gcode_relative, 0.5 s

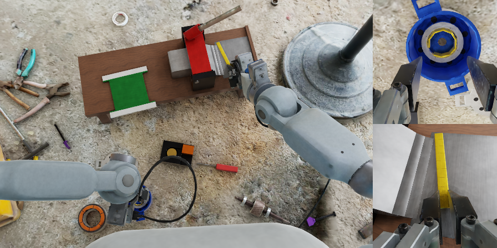R 609 -156 150, 70 25 -67, 33 -94 0, 10. L 227 150 98, 0 0 -100, 20 98 0, 44. Camera 104 7 1197, 29 -2 -96, -5 -100 0

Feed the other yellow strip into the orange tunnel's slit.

T1 G91 G1 X-3.5 Y0.5 Z70.9 A3.5 B3.7 C5.8 S0.0
T2 G91 G1 X17.5 Y-20.8 Z21.5 A-9.5 B3.3 C8.9 S20.4
